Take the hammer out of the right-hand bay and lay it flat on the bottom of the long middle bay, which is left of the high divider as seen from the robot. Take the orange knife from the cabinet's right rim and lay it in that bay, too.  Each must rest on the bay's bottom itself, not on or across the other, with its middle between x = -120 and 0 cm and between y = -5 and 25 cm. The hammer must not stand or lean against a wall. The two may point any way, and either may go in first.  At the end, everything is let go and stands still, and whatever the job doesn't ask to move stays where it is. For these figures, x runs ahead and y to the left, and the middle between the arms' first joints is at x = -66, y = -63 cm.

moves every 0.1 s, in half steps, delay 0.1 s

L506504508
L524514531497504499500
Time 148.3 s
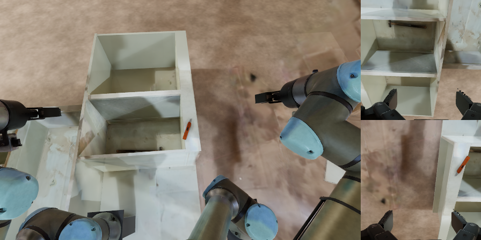C564 R578634333494590544401498490088 L395631316496587548401501490087

L555530566495508498500
L588550597490512498500
L621568618488514497500
L650592629486516497500
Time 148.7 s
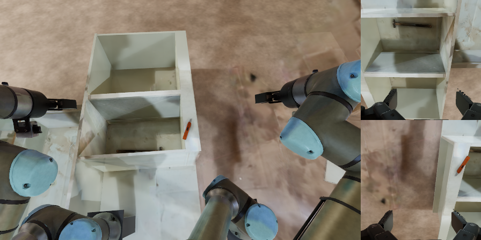C564 R578634333494590544401498490088 L409639331500590544400501496087

L680616629486518497500
L705640621484520498500
L724660599483520501500
L733678576483520501500
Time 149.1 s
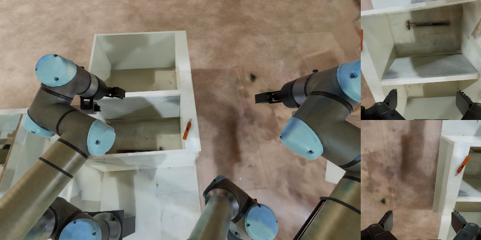C564 R578634333494590544401498490088 L449667355505594533400502510087

L735692545484520503500
L725698516484520503500
L708698488485518505500
L683688469487516506500
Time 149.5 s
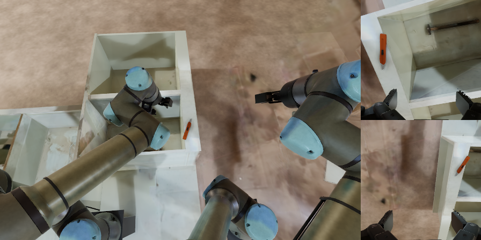C564 R578634333494590544401498490088 L485698358507597524402502520087

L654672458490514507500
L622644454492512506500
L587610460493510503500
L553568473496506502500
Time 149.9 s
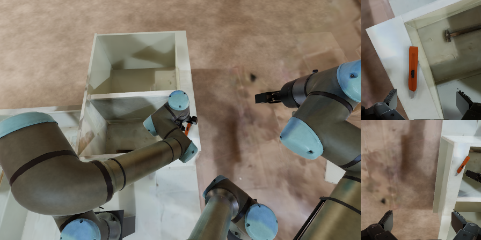C564 R578634333494590544401498490088 L510727350505598517404500529087

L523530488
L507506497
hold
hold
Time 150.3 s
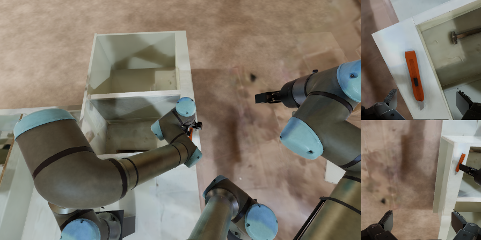C564 R578634333494590544401498490088 L512730349505598517404500529087

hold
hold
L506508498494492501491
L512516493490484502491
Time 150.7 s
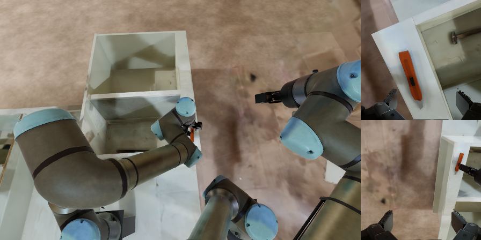C564 R578634333494590544401498490088 L512730348505599516404500528087

L519520489486478502482
L519522488486478502490
L519522489486478502482
L516524491486476502490
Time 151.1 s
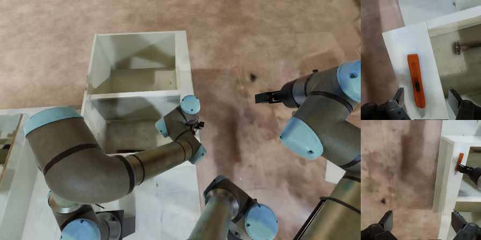C564 R578634333494590544401498490088 L515734346501600507401500513064

L514524492486478502483
L512524493487480501492
L508524494492488501490
L507524497496494502500
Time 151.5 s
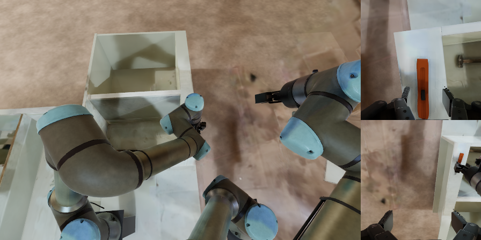C564 R578634333494590544401498490088 L517738345500600500400500502051

L504524498
L506524499
L504518500
L502514499
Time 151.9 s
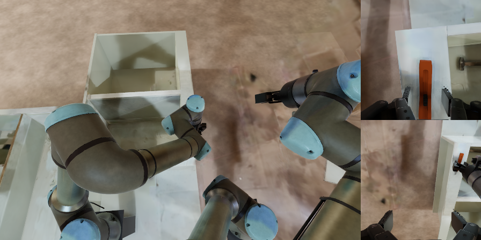C564 R578634333494590544401498490088 L518742345500600500400500502049

L500506500500500500460
L500504500500500500460
L499502498500500500460
L499502498500500500467
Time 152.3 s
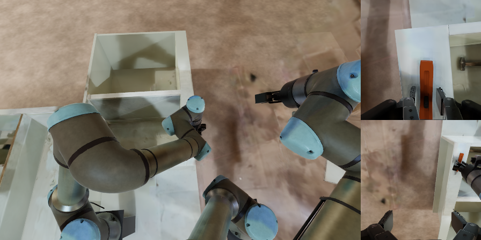C564 R578634333494590544401498490088 L518742345500600500400500502020

L500502500500500500480
L500502500500500500480
L500502500500500500480
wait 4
L496478500
L491454500
